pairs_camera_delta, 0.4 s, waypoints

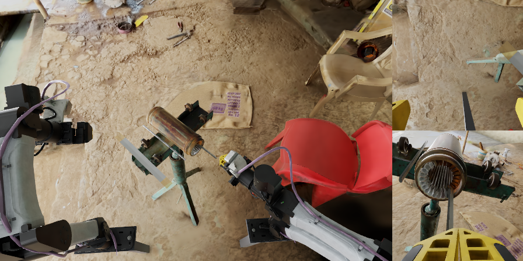R 95 100 773, -67 -49 56, 66 -74 14, 0. L -390 15 686, -2 11 99, 100 -7 2, 94. Camera 1583, -1 -52 -86

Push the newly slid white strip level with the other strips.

R: position x=+0 y=+14 z=+12 rotation rx=-4.8 ry=+0.3 rz=-0.8 | L: position x=+0 y=+0 z=+0
